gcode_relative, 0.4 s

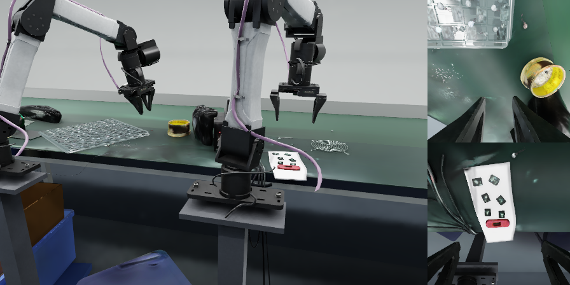R 269 -422 136, -1 1 -100, 1 -100 -1, 89. L 370 78 110, 19 -13 -97, 86 -45 23, 29. Camera -577 -409 337, 92 23 -32, 25 -97 0

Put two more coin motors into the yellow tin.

T1 G91 G1 X0.0 Y0.0 Z0.0 A0.0 B0.0 C0.0 S89.6
T2 G91 G1 X-34.5 Y30.8 Z-7.0 A2.8 B3.7 C0.1 S37.7
